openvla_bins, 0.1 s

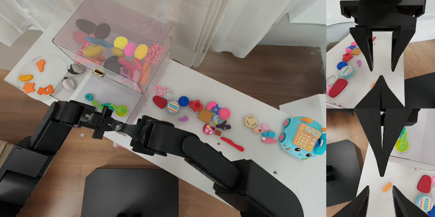R -83 83 503, -48 8 87, 26 -94 23, 36. L -120 71 503, 91 33 25, -27 93 -23, 0. Camera 686, 1 -24 -97

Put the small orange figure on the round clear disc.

128 128 128 128 128 128 95 127 128 128 126 128 128 0
